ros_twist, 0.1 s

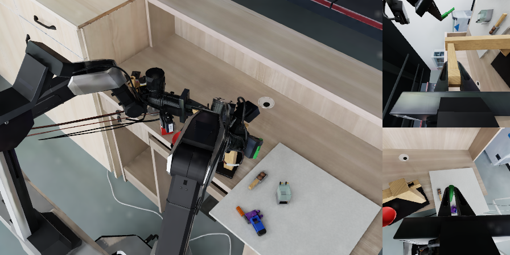R 471 -256 258, 79 -32 -53, -25 -95 21, 11. L 491 -58 221, 33 -94 0, 1 0 -100, 18. Camera -151 -547 1073, 50 43 -75, 65 -76 0

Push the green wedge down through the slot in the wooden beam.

right_twist: {linear: {x: 0.048, y: 0.092, z: 0.073}, angular: {x: 0.05, y: -0.67, z: -0.34}}
right_gripper: {position: 0.000}
left_twist: {linear: {x: -0.003, y: 0.005, z: -0.004}, angular: {x: 0.00, y: 0.00, z: 0.00}}
left_gripper: {position: 0.000}
